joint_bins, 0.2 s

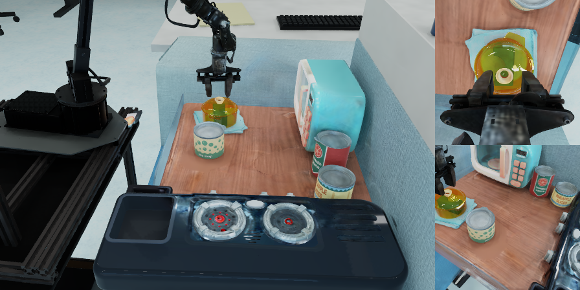R joints 32 12 26 1 50 -72, 255 161 89, -2 -1 -100, -97 -23 2, 36. Camera 359 -663 520, -10 81 -58, 99 13 0

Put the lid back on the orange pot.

130 117 122 127 146 129 168
